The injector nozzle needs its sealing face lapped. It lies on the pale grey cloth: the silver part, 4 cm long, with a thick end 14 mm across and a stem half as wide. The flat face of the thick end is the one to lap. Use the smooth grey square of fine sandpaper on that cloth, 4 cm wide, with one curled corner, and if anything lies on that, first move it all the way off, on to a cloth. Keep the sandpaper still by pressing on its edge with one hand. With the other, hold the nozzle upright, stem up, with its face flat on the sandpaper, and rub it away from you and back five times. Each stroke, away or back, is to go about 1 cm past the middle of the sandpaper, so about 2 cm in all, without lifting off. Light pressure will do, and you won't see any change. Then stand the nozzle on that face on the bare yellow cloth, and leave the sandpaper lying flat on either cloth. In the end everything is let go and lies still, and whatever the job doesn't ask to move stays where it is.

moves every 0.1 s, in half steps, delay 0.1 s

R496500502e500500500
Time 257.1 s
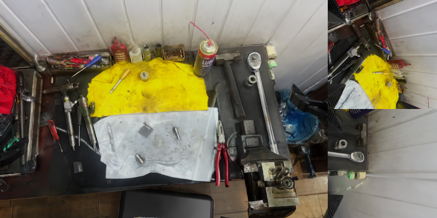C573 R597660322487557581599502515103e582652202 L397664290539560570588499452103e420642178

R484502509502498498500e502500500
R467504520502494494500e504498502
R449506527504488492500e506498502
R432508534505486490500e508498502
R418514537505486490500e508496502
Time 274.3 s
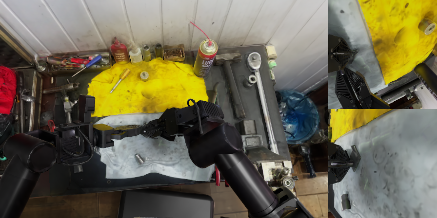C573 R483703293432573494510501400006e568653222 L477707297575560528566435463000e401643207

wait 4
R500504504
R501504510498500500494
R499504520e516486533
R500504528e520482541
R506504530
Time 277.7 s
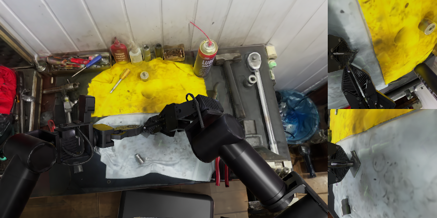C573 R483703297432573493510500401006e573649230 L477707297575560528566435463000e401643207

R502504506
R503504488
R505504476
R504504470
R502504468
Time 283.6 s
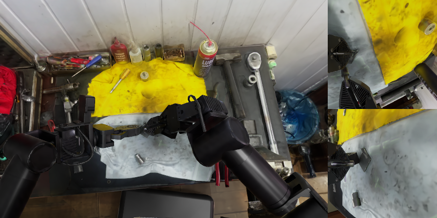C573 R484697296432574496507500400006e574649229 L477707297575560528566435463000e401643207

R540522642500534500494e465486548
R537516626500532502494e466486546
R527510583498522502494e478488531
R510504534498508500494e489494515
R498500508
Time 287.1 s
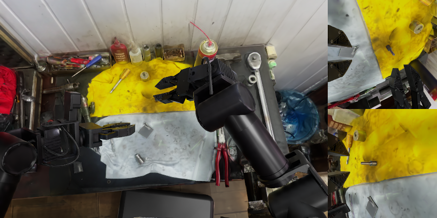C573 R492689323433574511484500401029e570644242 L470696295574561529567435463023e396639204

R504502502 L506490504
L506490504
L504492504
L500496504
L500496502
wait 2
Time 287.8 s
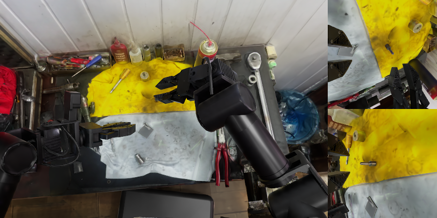C573 R492689323433574511483500401029e570644242 L471695296575560529566435463023e397639204

hold
hold
hold
hold
hold
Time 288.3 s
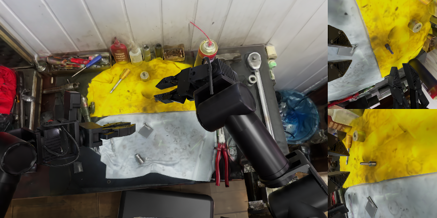C573 R492689323433574511483500401029e570644242 L471695296575560529566435463023e397639204

hold
hold
hold
hold
hold
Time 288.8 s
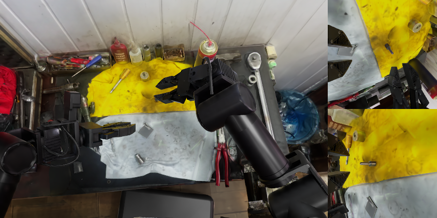C573 R492689323433574511483500401029e570644242 L471695296575560529566435463023e397639204

hold
hold
hold
hold
hold
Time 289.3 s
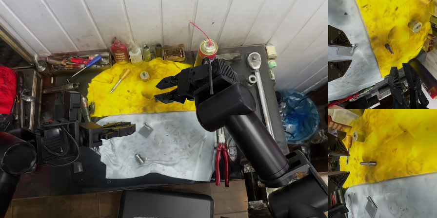C573 R492689323433574511483500401029e570644242 L471695296575560529566435463023e397639204

done
